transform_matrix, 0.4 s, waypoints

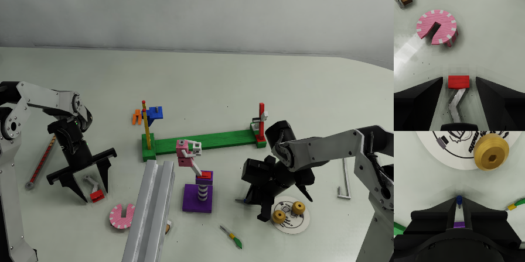R 277 -135 16, 7 39 -92, -99 16 0, 9. L 262 249 19, -45 -32 -83, -58 81 0, 50. Camera -122 -37 708, 66 5 -75, 8 -100 0
right matrix: -0.143 -0.988 0.066 0.277 -0.906 0.157 0.392 -0.135 -0.398 -0.004 -0.918 0.016; gripper: 0.009
left matrix: -0.674 -0.582 -0.455 0.262 -0.483 0.813 -0.325 0.249 0.559 0.000 -0.829 0.019; gripper: 0.050

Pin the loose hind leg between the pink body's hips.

right matrix: -0.151 -0.986 0.065 0.277 -0.907 0.165 0.386 -0.135 -0.392 -0.001 -0.920 0.016; gripper: 0.000
left matrix: -0.677 -0.579 -0.455 0.262 -0.481 0.815 -0.322 0.249 0.557 0.001 -0.830 0.017; gripper: 0.000
